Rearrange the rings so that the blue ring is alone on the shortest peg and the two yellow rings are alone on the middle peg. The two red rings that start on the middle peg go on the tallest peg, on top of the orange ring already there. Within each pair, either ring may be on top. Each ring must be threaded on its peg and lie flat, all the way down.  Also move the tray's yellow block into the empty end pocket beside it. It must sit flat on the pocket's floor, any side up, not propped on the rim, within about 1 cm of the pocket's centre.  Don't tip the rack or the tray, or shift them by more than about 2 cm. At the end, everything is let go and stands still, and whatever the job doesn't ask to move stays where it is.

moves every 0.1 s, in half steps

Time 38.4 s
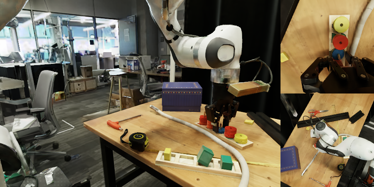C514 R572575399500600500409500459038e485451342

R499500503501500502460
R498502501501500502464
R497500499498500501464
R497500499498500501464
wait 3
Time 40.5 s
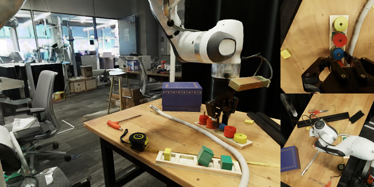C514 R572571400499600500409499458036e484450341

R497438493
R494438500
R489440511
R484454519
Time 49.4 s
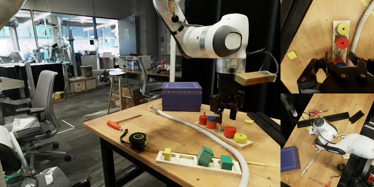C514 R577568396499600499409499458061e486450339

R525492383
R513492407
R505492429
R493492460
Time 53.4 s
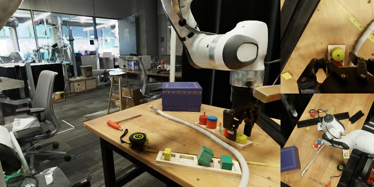C514 R580575381500600499409500458060e488449335

R504502500503500501460
R504502499500500500460
R502502499500500500460
R500502500500500500460
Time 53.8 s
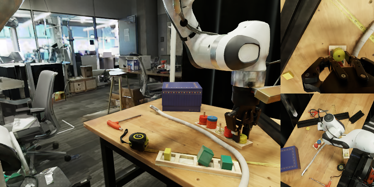C514 R580575381500600500409500458036e489449335

R498502501500500500464
R498502501500500500464
R498500501500500500464
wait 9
R497498497
R496494495
R496488495
R496480495
R496470495
R496458495
R497440493
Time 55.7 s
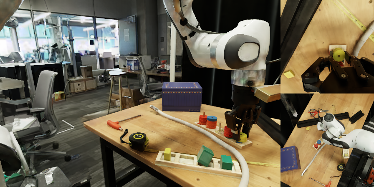C514 R581574381500600501409501458036e488448335

R496426489
R488426496
R484430504
R472450528
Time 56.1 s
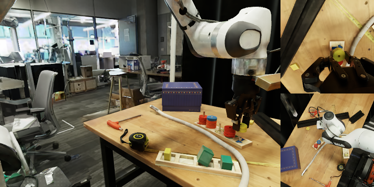C514 R580566383500600503409502458036e486445333

R464466546494500502490
R464480546492502501490
R467486543492502501490
R475488535492504501490
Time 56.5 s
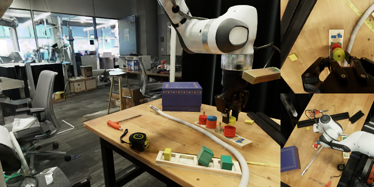C514 R575564392500600503410501456036e484445335

R483490528494504500490
R489492521494504500490
R492494514492504501490
R495494510492504501490
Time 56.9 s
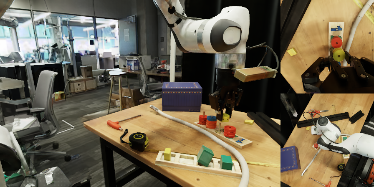C514 R573563397500600503410501456036e483445336

R495494510491504499490
R495492510491504499490
R495492510491504499490
R495492509494504500490
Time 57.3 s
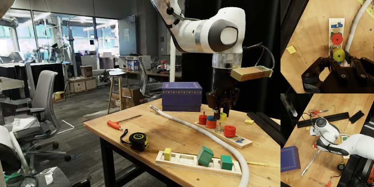C514 R572563400500600503410501457036e483446337

R499494503494504500490
R500494496494504500490
R502494493492504501490
R502492493492504501490
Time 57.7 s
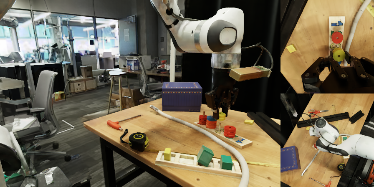C514 R571563401500600503410501457036e483446337

R502492493494504500490
R502492493493504498490
R503494492493502498490
R502496495
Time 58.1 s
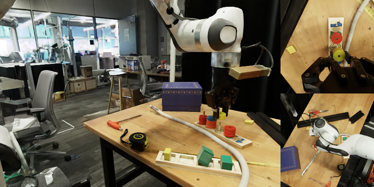C514 R571563400500600501409500458036e483446337

R501498497
hold
hold
hold
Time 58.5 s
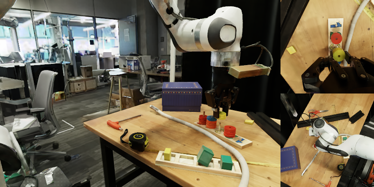C514 R571563400500600499409500458036e483446338

hold
R503500501
R503500503
R501506504
R501514502
R501520502
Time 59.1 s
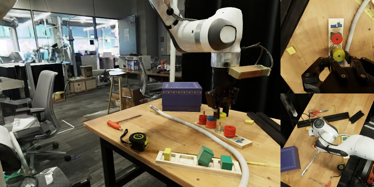C514 R572564400500600499409499458036e483447338

R501524502
R501518504
R502512506
R505506507
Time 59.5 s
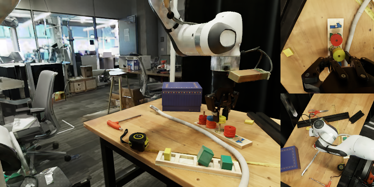C514 R571566399499600498409498458036e484448339

R506502509
R503502507
R500504506
R500504504
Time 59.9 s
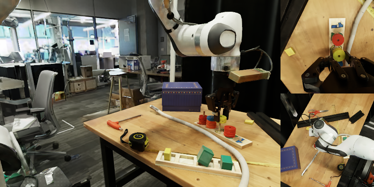C514 R572566400500600499409500458036e484448339

R497506503
R498504501
R497504499
hold
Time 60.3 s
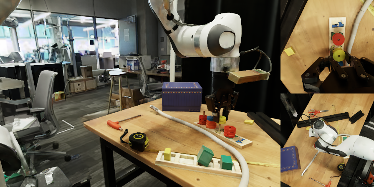C514 R572567400501600499409500458036e484448340

hold
R497502499
hold
R497504499
R497504499
R499504498
R499504498
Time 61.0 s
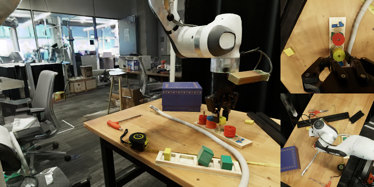C514 R572567400500600499409500458036e484449340

R497504499
R497504499
R497504499
R497504499
hold
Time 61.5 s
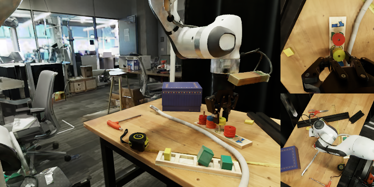C514 R572568400500600499409500458036e484449340

R499502498
R499504498
R500504500
R500506500
R500506500
